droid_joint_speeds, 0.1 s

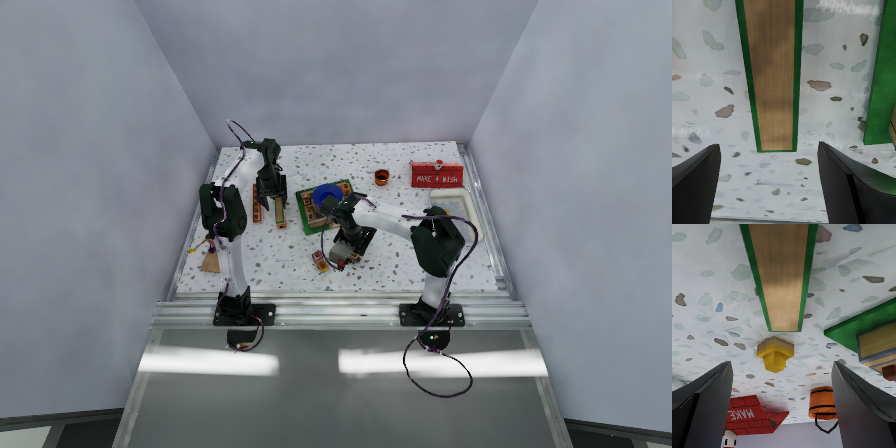R joints 52 102 78 -66 11 -99, 254 -87 91, 14 -11 -98, 49 87 -2, 57. L joints -11 124 110 -76 -1 -19, 381 227 89, 3 2 -100, 16 -99 -2, 55. Camera -208 -47 932, 51 5 -86, 1 -100 -5

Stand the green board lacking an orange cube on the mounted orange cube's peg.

[-0.04, 0.02, -0.23, 0.09, -0.18, -0.11, 0.33, 0.00, 0.00, 0.00, 0.00, 0.00, 0.00, 0.36]
